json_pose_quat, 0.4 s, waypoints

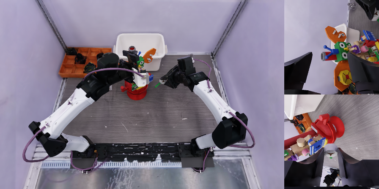R 346 -127 221, 61 33 -72, -46 -59 -66, 31. L 322 26 404, 63 -74 -25, -44 -6 -90, 85. Camera -171 7 968, 49 -1 -87, -1 -100 0
{"right": {"position": [0.346, -0.127, 0.221], "rotation": [0.290, -0.860, 0.349, -0.235], "gripper": 0.031}, "left": {"position": [0.322, 0.026, 0.404], "rotation": [0.097, -0.411, 0.677, -0.603], "gripper": 0.085}}

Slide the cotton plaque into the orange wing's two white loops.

{"right": {"position": [0.392, -0.120, 0.386], "rotation": [0.380, -0.777, 0.120, -0.487], "gripper": 0.016}, "left": {"rotation": [0.097, -0.411, 0.678, -0.602], "gripper": 0.086}}
